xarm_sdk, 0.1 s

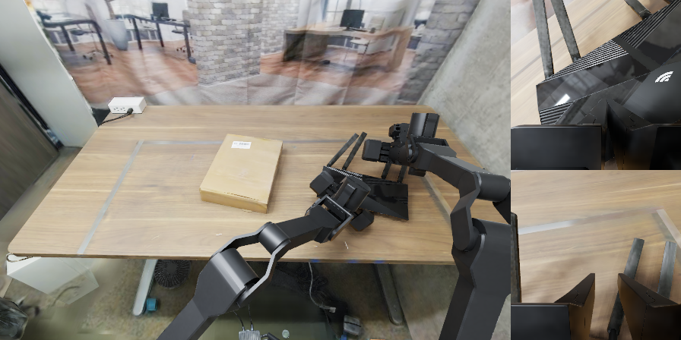R 590 -382 102, 75 -11 -65, -18 -98 -4, 20. L 481 -233 44, 79 -41 -46, -59 -71 -38, 0. Camera 23 19 639, 68 2 -73, 1 -100 -2
right.set_servo_cartesian([590.0, -381.9, 102.0, -176.7, -49.3, -13.0])
right.set_gripper_position(195)
left.set_servo_cartesian([481.0, -232.8, 44.2, -140.2, -53.1, -73.4])
left.set_gripper_position(0)

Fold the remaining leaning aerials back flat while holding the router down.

right.set_servo_cartesian([593.8, -321.0, 114.5, -183.3, -51.2, 3.8])
right.set_gripper_position(202)
left.set_servo_cartesian([480.2, -231.9, 36.0, -141.8, -51.9, -72.3])
